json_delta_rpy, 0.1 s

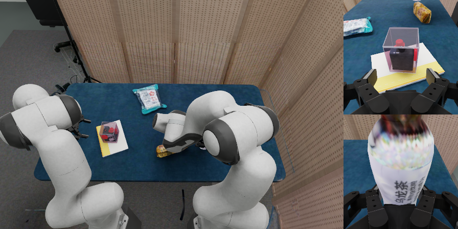R 387 -236 130, 4 -84 -54, -100 -4 -1, 52. L 429 425 113, 10 -82 -57, -99 -11 -3, 85. Camera -140 -45 1110, 57 1 -82, 3 -100 1

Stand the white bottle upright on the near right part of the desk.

{"right": {"position": {"x": -0.1, "y": -0.8, "z": -3.3}, "grip": 0.15}}
